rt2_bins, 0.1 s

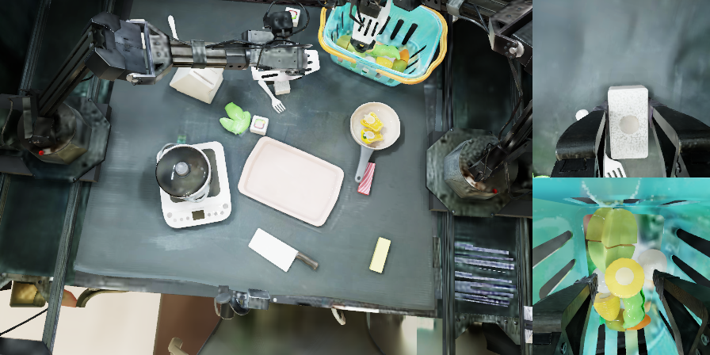R 300 -211 59, 0 1 -100, 95 -32 0, 54. L 215 -15 13, 34 10 -94, 26 -96 -1, 36. Camera -247 -15 953, 21 1 -98, 9 -100 1

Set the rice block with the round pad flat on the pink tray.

0 127 128 139 127 128 130 63 127 129 139 129 128 127 255
